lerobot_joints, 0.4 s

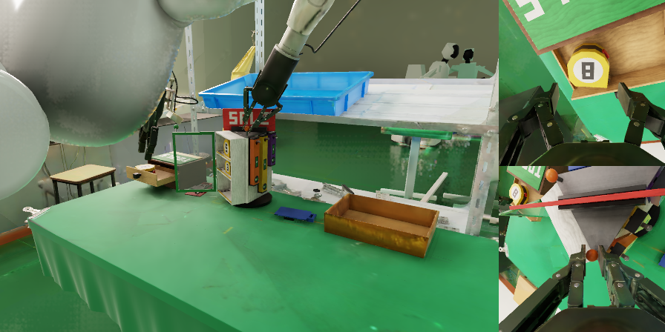R joints 141 -56 -108 79 -49 -64 104, 400 -32 254, 4 51 -86, 38 -80 -46, 16. L joints -137 61 128 -65 73 82 -91, 367 368 125, -13 20 -97, -45 -89 -13, 74. Camera -435 -534 422, 82 49 -28, 51 -86 0
{"right_j1.pos": 140.9, "right_j2.pos": -55.9, "right_j3.pos": -108.4, "right_j4.pos": 79.0, "right_j5.pos": -49.2, "right_j6.pos": -64.3, "right_j7.pos": 103.6, "right_grip.pos": 17, "left_j1.pos": -136.5, "left_j2.pos": 60.6, "left_j3.pos": 128.5, "left_j4.pos": -64.8, "left_j5.pos": 72.6, "left_j6.pos": 81.6, "left_j7.pos": -91.1, "left_grip.pos": 78}

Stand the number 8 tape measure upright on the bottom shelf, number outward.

{"right_j1.pos": 140.9, "right_j2.pos": -55.9, "right_j3.pos": -108.4, "right_j4.pos": 79.0, "right_j5.pos": -49.2, "right_j6.pos": -64.3, "right_j7.pos": 103.6, "right_grip.pos": 16, "left_j1.pos": -136.4, "left_j2.pos": 61.9, "left_j3.pos": 129.1, "left_j4.pos": -65.0, "left_j5.pos": 73.3, "left_j6.pos": 81.0, "left_j7.pos": -92.9, "left_grip.pos": 79}
